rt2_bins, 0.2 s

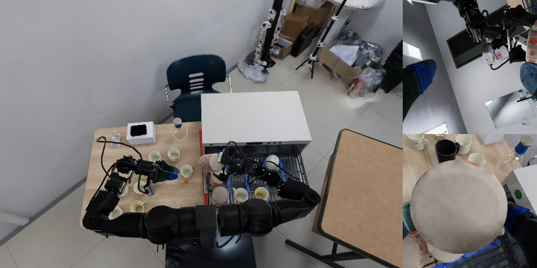R 271 -50 291, 41 72 -56, 91 -38 17, 81. L 186 103 418, -21 -97 -12, 52 0 -85, 91. Camera -129 16 1263, 50 -2 -87, -7 -100 -2

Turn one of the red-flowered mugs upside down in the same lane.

0 146 124 121 108 160 84 144 128 128 128 128 128 128 0
